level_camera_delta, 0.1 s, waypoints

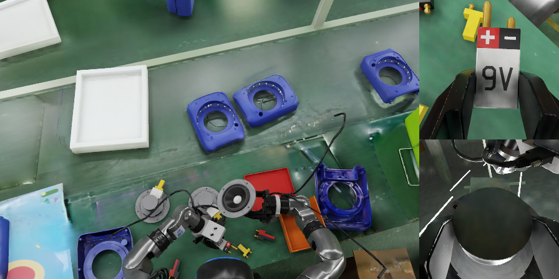R 96 980 240, -100 -6 2, -1 -21 -98, 52. L 25 1104 148, 60 70 -37, -50 -3 -87, 31. Camera 1167, 0 91 42, 100 0 0

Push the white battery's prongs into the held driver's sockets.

R500499501500500501459 L504531496511522511469
